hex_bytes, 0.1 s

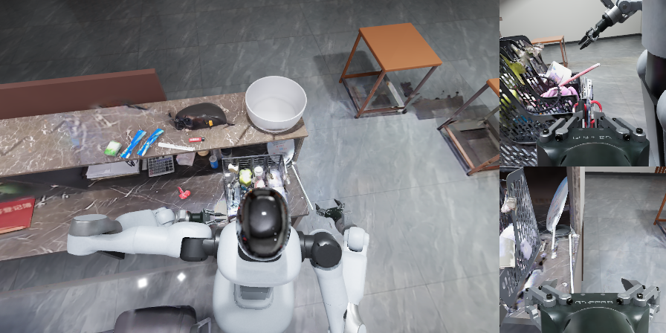R 396 1228 465, -17 58 80, 98 -1 22, 102. L -123 1214 374, 92 37 15, 12 10 -99, 18. Camera 1382, 0 88 48, 100 0 0

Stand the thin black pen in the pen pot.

8008008008008008000008127F47F3800800800D15
